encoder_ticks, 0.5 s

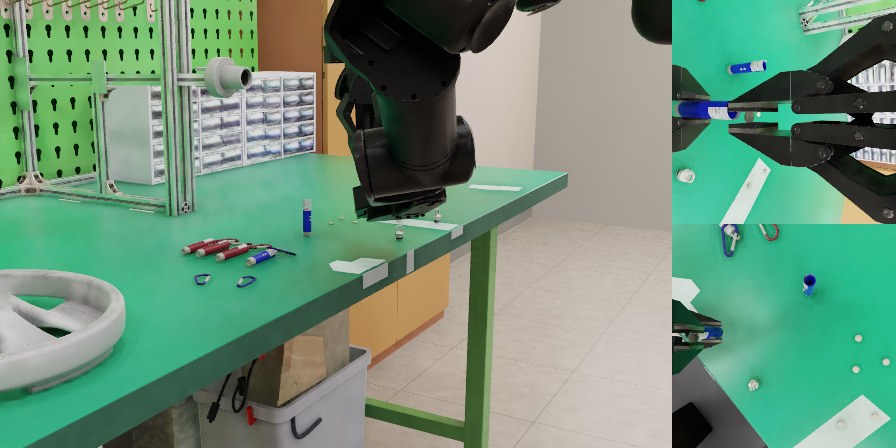R joints -68 -10 93 -90 -162 -31 -83, 408 63 128, 0 -1 -100, -63 -78 1, 7. L joints -34 53 -93 -104 51 -13 24, 407 70 63, 72 -59 -37, -63 -77 0, 13. Camera -173 1087 297, 51 -83 -22, -85 -53 0
1275,1934,3105,1021,200,1697,1101,7,1659,2653,989,862,2628,1896,2325,13

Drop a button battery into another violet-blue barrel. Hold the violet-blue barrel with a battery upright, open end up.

1263,1949,3121,1023,182,1682,1116,0,1659,2653,989,862,2628,1896,2325,0
